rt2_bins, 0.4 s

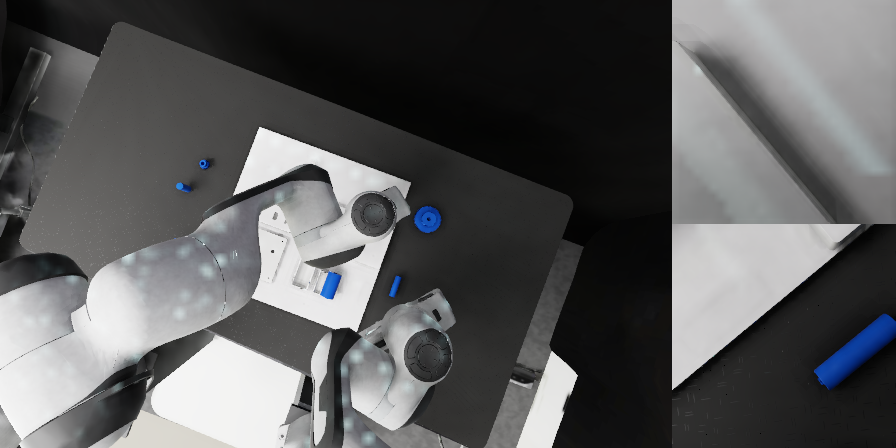R 343 -303 89, -1 1 -100, 77 -64 -1, 56. L 506 -170 35, 0 0 -100, 77 -64 0, 11. Camera 448 -132 910, 4 2 -100, 35 -94 0

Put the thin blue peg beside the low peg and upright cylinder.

0 132 155 132 128 128 165 0 123 142 150 128 128 131 255
